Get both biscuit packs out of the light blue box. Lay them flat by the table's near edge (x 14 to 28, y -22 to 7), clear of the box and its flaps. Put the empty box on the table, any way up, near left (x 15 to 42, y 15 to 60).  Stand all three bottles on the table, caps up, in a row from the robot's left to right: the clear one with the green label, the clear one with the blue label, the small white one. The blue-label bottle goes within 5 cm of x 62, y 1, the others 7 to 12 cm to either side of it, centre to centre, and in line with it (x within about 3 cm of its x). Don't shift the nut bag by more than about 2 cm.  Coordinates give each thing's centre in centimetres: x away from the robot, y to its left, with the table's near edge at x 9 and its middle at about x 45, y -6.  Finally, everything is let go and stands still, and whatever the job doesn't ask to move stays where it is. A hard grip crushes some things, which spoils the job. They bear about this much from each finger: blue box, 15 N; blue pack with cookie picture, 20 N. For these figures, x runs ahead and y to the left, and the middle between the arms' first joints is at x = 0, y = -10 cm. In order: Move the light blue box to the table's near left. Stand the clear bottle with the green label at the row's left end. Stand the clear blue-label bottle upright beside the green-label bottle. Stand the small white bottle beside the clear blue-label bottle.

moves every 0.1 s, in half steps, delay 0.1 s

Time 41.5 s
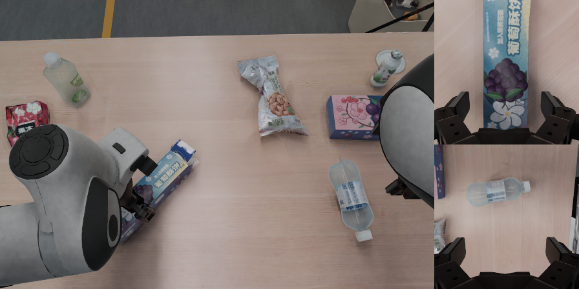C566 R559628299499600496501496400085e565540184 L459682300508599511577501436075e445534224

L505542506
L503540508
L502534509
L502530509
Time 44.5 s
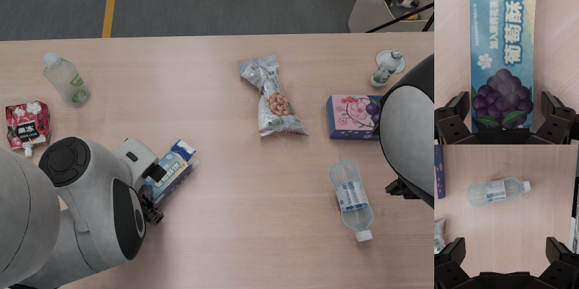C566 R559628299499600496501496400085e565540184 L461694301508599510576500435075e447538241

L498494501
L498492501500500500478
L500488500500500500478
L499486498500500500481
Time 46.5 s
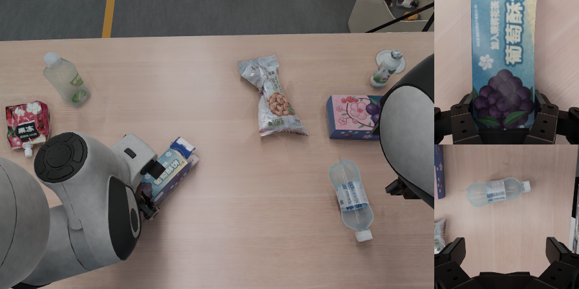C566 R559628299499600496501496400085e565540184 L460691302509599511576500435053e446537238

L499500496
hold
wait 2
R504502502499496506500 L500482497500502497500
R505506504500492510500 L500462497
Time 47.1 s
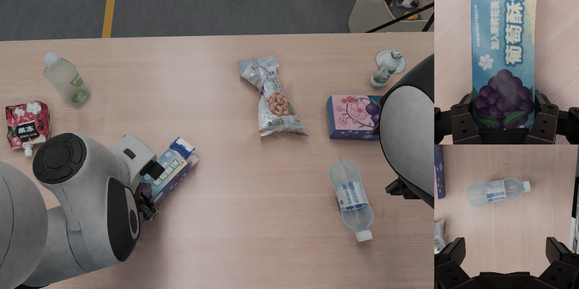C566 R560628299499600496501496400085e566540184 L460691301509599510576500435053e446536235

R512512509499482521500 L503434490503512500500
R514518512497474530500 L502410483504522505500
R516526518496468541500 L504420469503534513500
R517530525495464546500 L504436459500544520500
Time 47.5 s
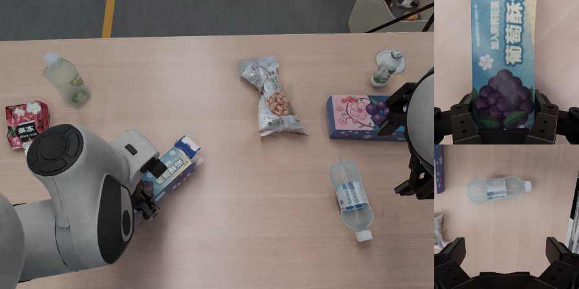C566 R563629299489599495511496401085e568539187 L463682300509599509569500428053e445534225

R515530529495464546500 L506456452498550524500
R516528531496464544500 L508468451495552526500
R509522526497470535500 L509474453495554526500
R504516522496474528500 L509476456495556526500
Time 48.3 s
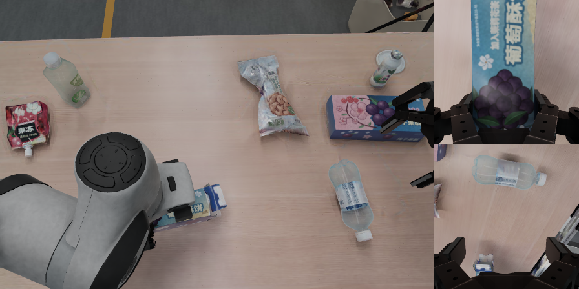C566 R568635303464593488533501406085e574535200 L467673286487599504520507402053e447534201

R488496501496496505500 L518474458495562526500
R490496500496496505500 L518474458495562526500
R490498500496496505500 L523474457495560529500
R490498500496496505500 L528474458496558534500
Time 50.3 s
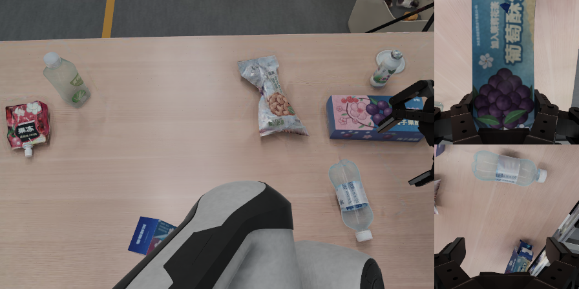C566 R567634303463592487534500406085e574535201 L485663271437574522471503404053e456535201

L519510495493502498500
L519510495493502498500
L518510494493500498500
L514508495494500499500
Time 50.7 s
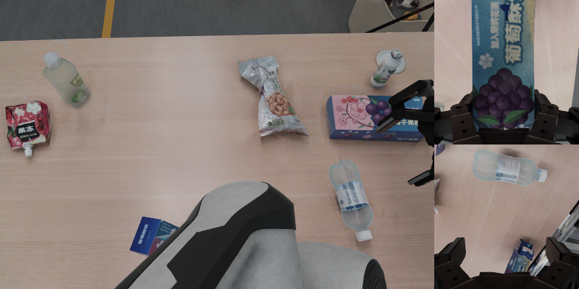C566 R567634303462592486534500406085e574535202 L486663270437575522470502405053e456535202

L508506497
L503504498
L500502497
hold
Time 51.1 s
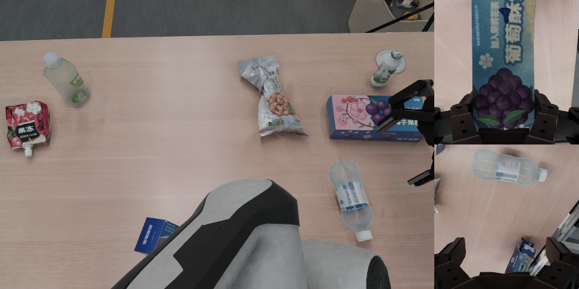C566 R567634303462592486534500406085e574535202 L487664270437575520470501405053e456535203

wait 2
L491490502
L482480503
L475468507
L467458510
L459454509499498498500
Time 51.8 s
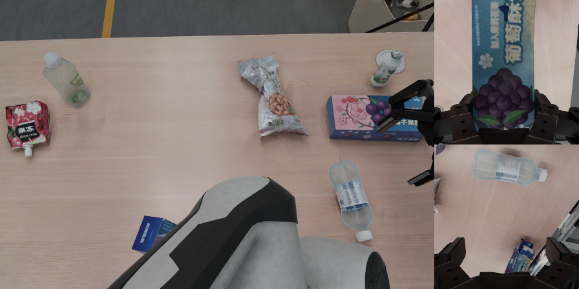C566 R567634303462592486534500406085e574535202 L485662271437575519471500404053e456535201

L453454508497498500500
L446466506494494499500
L442478507491490502500
L441488505488488501500
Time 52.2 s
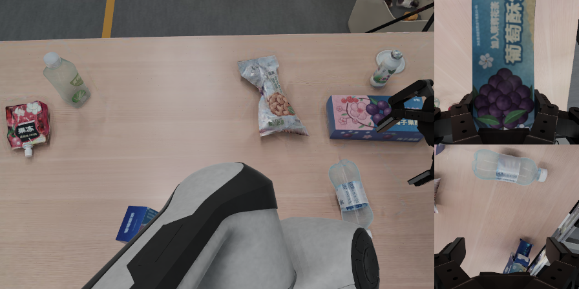C566 R567634303462592486534500406085e574535202 L479657274435574516474498404053e454536197

L441496505486484501500
L440498508484484499500
L440500508483482501500
L440502508483484501500
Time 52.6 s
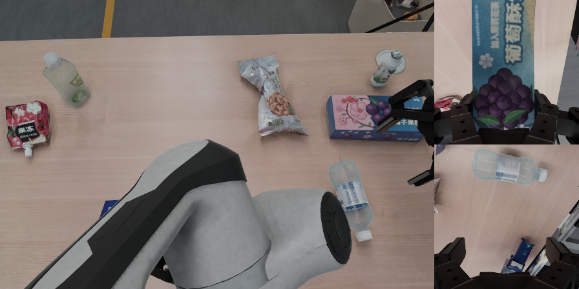C566 R567634303462592486534500406085e574535202 L471655276432573506482492402053e454535198

L442504509483484501500
L440504513486488498500
L439502516489492499500
L438502517492496499500
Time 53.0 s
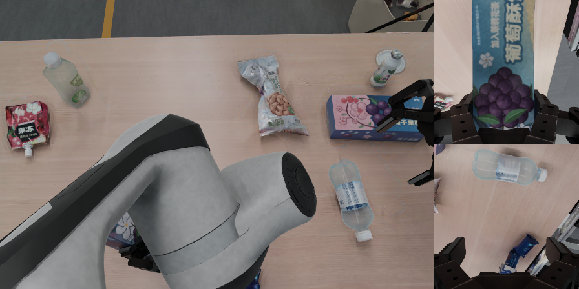C566 R567634303462592486534500406085e574535202 L462656278432573496490485402053e454535201

L435502517
L434500515
L435498517
L435492520502504496500
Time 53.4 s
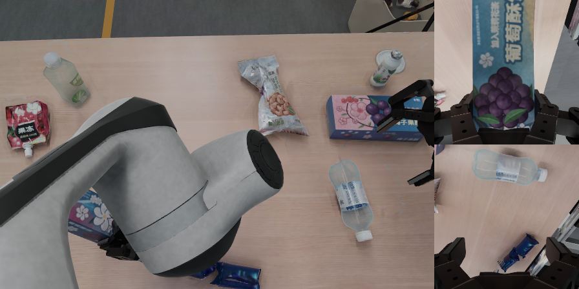C566 R567634303462592486534500406085e574535202 L453655280430571492492482402053e454535202

L435486520504506495500
L423494534506510485500
L415504547512514476500
L403528564516520462500
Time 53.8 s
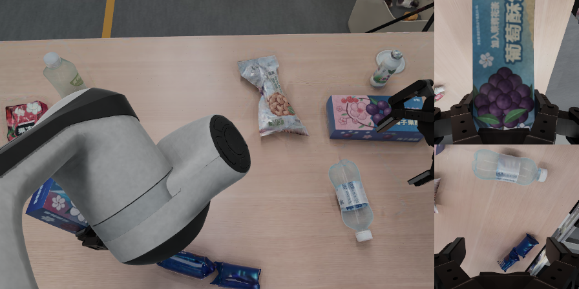C566 R567634303462592486534500406085e574535202 L445654284432573493491482402053e453535201

L399546572519524453500
L399564562517520444500
L404572549515516441500
L413580524508506438500
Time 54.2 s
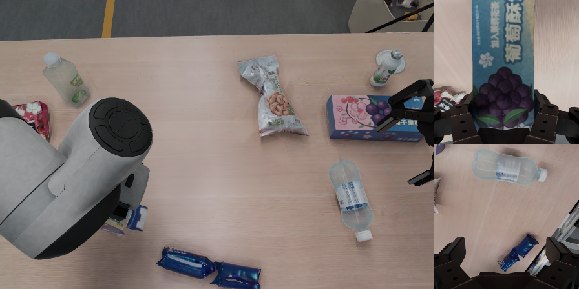C566 R567634303462592486534500406085e574535202 L430660295450587504480493402053e450534200

L423586508501500436500
L433590498496494435500
L438592495495492434500
L443586498494490439500
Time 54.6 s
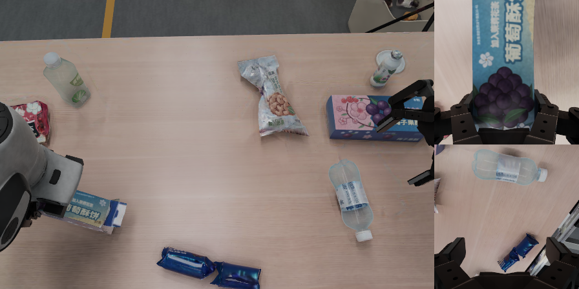C566 R567634303462592486534500406085e574535202 L416672295479598502481498402053e442533210

L444580505496492445500
L455564514498494458500
L462552519500498470500
L476532518499500483500
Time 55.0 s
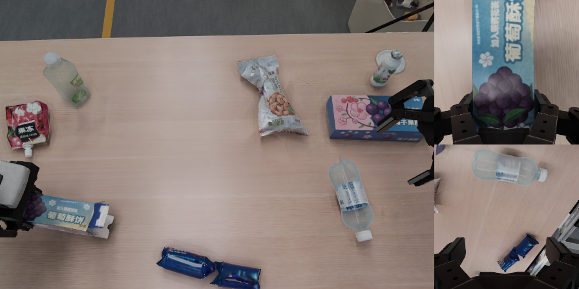C566 R567634303462592486534500406085e574535202 L407683293510600498488499401053e433534225

L491518517501502492500
L499504516
L504498512
L504496509
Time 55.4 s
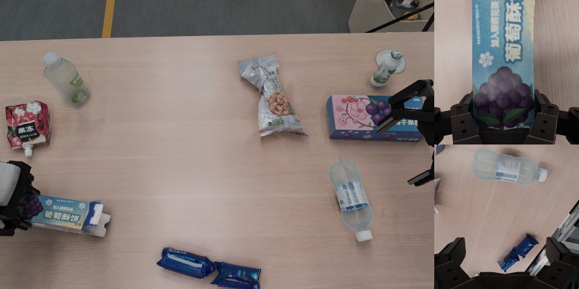C566 R567634303462592486534500406085e574535202 L405686294512599497488498401053e431535231

L503496508
L502496506
L502496506
L502496506
L502496506
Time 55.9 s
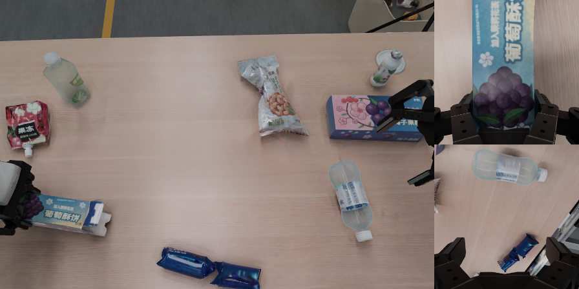C566 R567634303462592486534500406085e574535202 L405686294513599498488499401053e431535231

L501496504
L500496503
hold
hold
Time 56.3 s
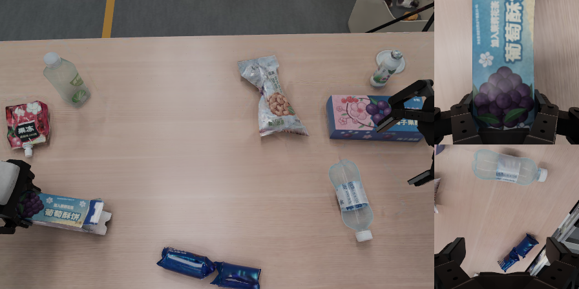C566 R567634303462592486534500406085e574535202 L405686295513599498487500401053e431535232

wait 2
L503508500
L503518500
L502530499
L499540498
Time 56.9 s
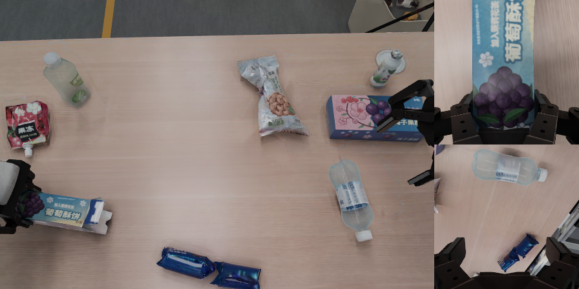C566 R567634303462592486534500406085e574535202 L406686295515599499488501401053e431535233

L496542501
L492540503
L494530505
L495522506
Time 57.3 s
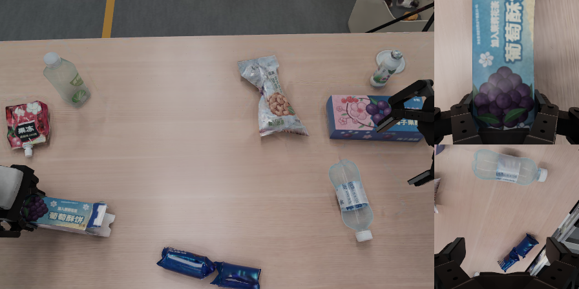C566 R567634303462592486534500406085e574535202 L406691294515599498488500401053e431536237

L496514508501500504532
L496510508501500504532
L496508508501500504529
L496508505501500504519
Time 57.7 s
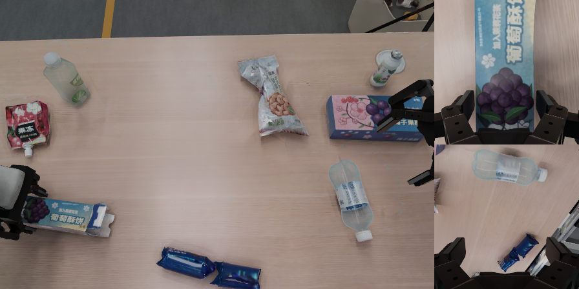C566 R567634303462592486534500406085e574535202 L406691294515599498488500401075e431537238

L498510504501500504510
L498510504
L498510504
L498510504
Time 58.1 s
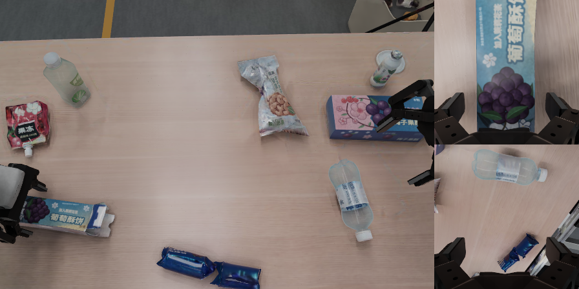C566 R567634303462592486534500406085e574535202 L406691294515599498488500401085e431537239

L498510504
L498510504
L498508501
L497506500
L494484499
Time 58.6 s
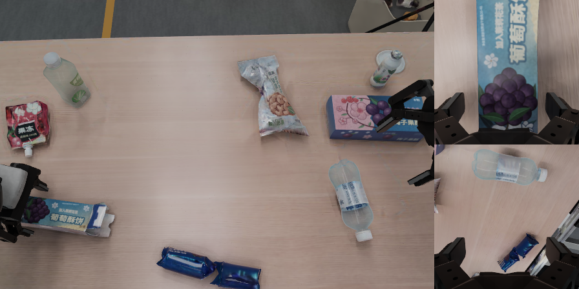C566 R567634303462592486534500406085e574535202 L406692295514599498487500401085e431537239

L493464500
L485420504
L484380505
L489350531500492500485
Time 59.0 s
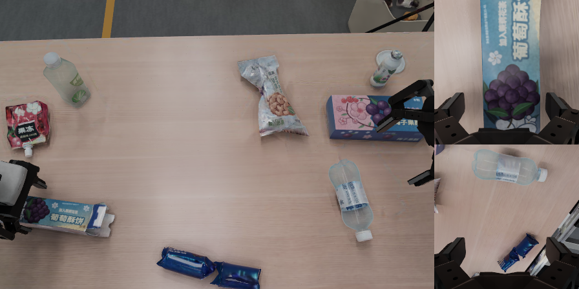C566 R567634303462592486534500406085e574535202 L405687297512599498486499401085e431536234

L495334556501488502485
L506344586501486504488
L516362606498484507500
L520384621494482509500
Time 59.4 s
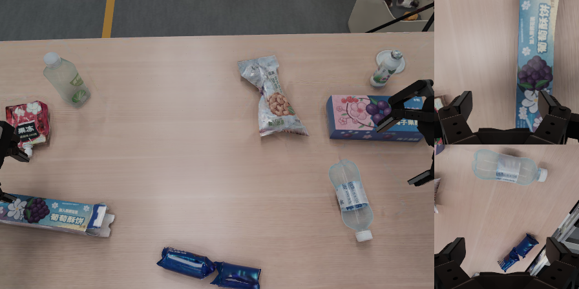C566 R567634303462592486534500406085e574535202 L405665310511599502491503400070e433533223

L521398630493482510500
L517420641491480512500
L511438650491480512500
L503470659490480513500
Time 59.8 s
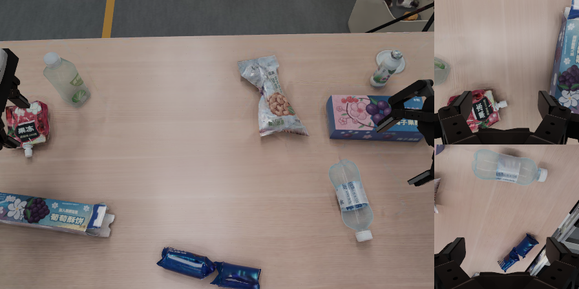C566 R567634303462592486534500406085e574535202 L411650331508600504499504400070e434534228

L499494667490478513500
L493516662490480513500
L491530656490480513500
L486528624489484511500
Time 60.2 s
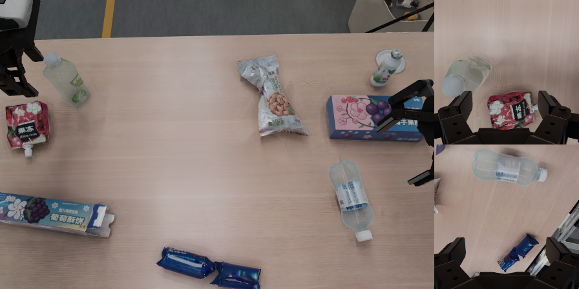C566 R567634303462592486534500406085e574535202 L415650355504600504508504400070e435540245

L484520598490486510500
L479506559492490509500
L475492529493492508500
L475484507495494506500
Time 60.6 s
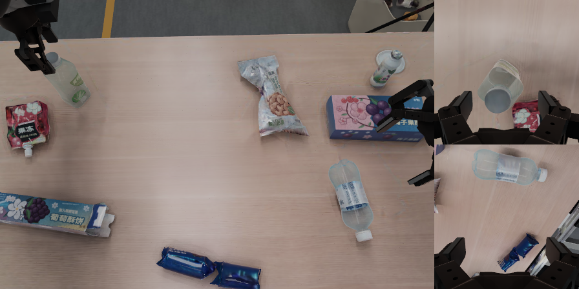C566 R567634303462592486534500406085e574535202 L416655368502600502511502401070e435546258

L475478497495496506500
L477478493495496506500
L476480491495496506500
L476482491495496506500
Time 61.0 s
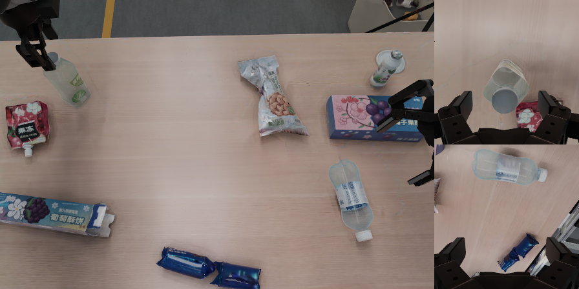C566 R567634303462592486534500406085e574535202 L415655369502600502511502401070e435547259

L477482490495496506500
L477482490495496506500
L477482490494496505500
L477482490494496505500
L477482490495496506500
L476484491495496506500
L476484491495496506500
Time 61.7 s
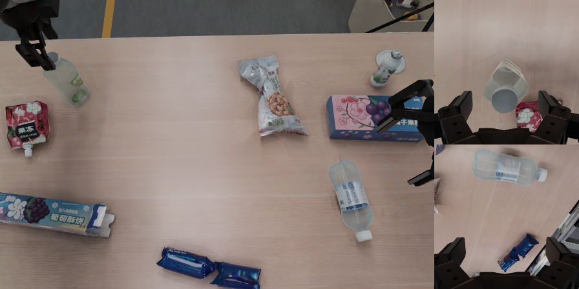C566 R567634303462592486534500406085e574535202 L415655368502600502511502401070e435547259

L476484491495494506500
L476484491495494506500
L476484491495496506500
L476484491495496506500
L476484491495496506500
L476484491495496506500
L476484491495496506500
L476484491495496506500
L480486493496496505500
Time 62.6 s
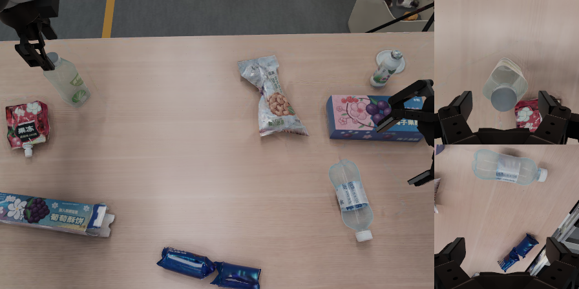C566 R567634303462592486534500406085e574535202 L414654368501600501512501401070e435547259

L485488494
L492492496
L496496495
L498496494
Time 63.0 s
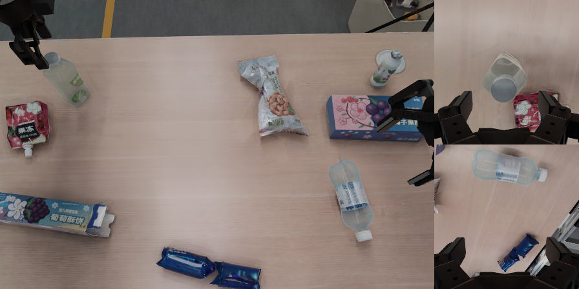C566 R567634303462592486534500406085e574535202 L413653368499600500513500401070e435547259

L498496494
L497508500
L497518502
L496532505
L496544508
L496546511
L495546514
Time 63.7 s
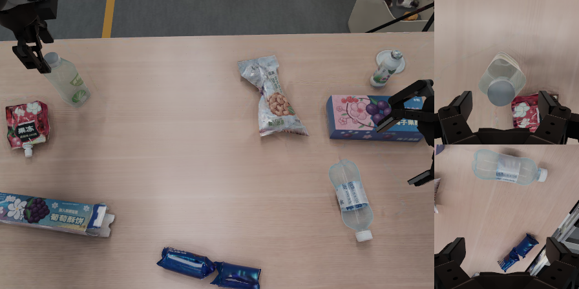C566 R567634303462592486534500406085e574535202 L413657367499600498513498401070e435548261

L497532512
L497518512
L499506511
L499500511506500498500
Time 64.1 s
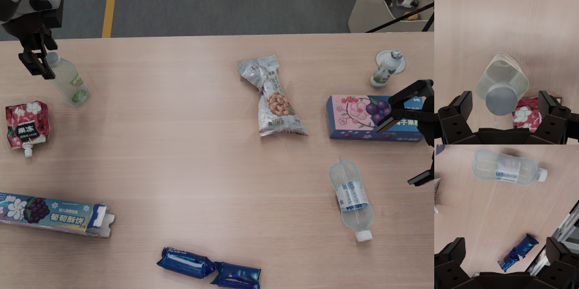C566 R567634303462592486534500406085e574535202 L412662367499600497513497401070e435550263

L499500511506500498460
L500502510506500498460
L500502510506500498460
L502502509506500498460
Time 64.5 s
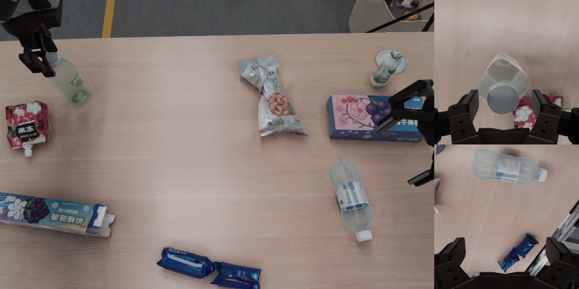C566 R567634303462592486534500406085e574535202 L412661368499600498513498401047e434550263

L502502509506500498460
L502502509506500498463
L502502509506500498469
L502502509506500498469
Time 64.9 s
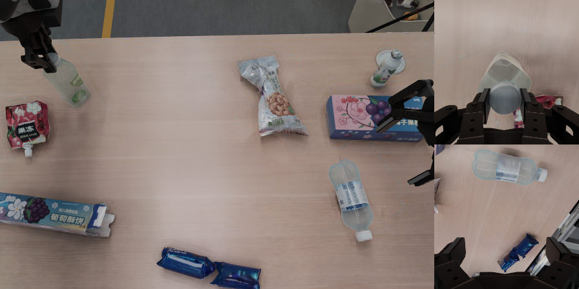C566 R567634303462592486534500406085e574535202 L412661368499600498513498401031e434550263

L502504506503500498469
L504504502
L504504499
L506504501
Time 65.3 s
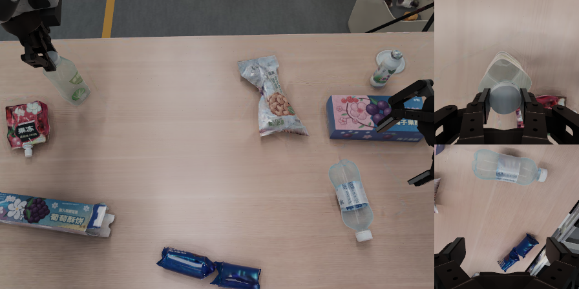C566 R567634303462592486534500406085e574535202 L412661369499600499514500401031e434550263

L506504501
L506486501
L506468501
L533462500
L558460496
L584468491
L597476486
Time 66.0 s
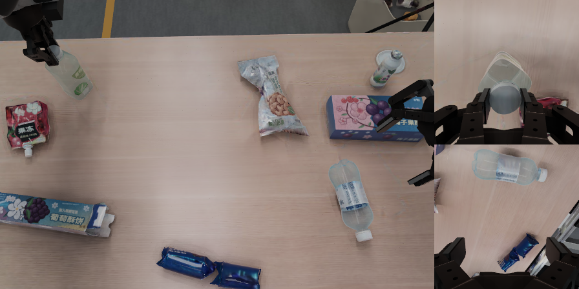C566 R567634303462592486534500406085e574535202 L417658371499600502513502401031e436549262

L602484482
L600488479
L592494475
L583498474
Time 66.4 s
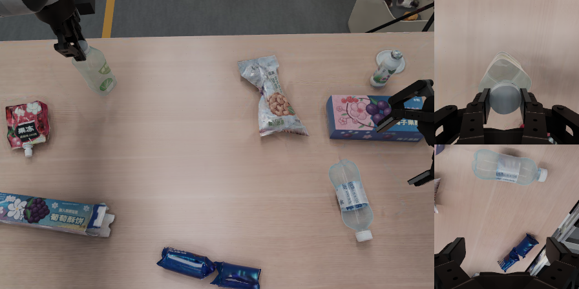C566 R567634303462592486534500406085e574535202 L430657372501600502513502401031e439549262

L555508473
L531518474
L509522478
L499526483
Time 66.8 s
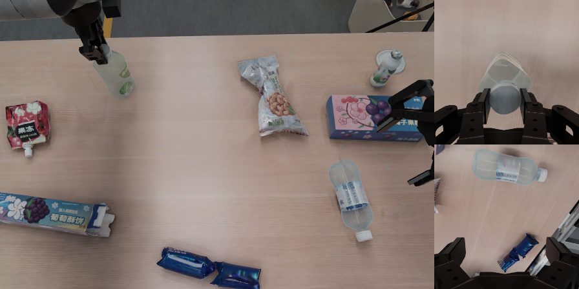C566 R567634303462592486534500406085e574535202 L440659370501600500513499401031e441549262

L496520488
L498514491
L497506492
L498502494
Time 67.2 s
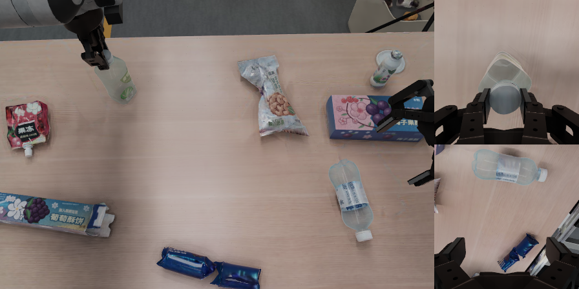C566 R567634303462592486534500406085e574535202 L440661370501600499513499401031e441549262

L497502492501500504539
L497502492501500504539
L497502492501500504539
L498502491501500504531
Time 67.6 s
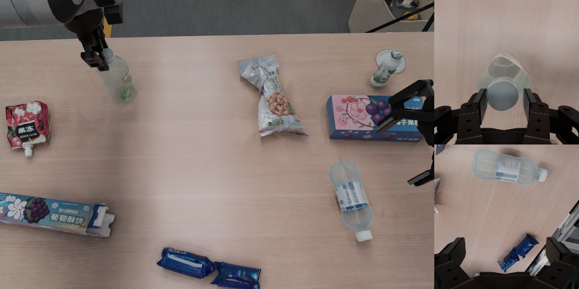C566 R567634303462592486534500406085e574535202 L440661370501600500513500401049e441549262

L498502491501500504521
L500502493500498503512
L500500493
L500500493
